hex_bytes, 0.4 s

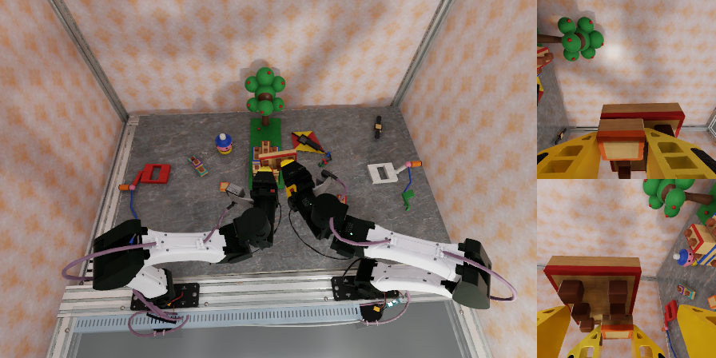R 51 656 417, -45 4 89, 15 99 4, 85. L -3 656 416, 7 -6 100, -8 -100 -5, 31. Camera 956, 0 85 52, 100 0 0

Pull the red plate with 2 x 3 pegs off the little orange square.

7FD8088888087FB81115780D7FF80A800800800FFF
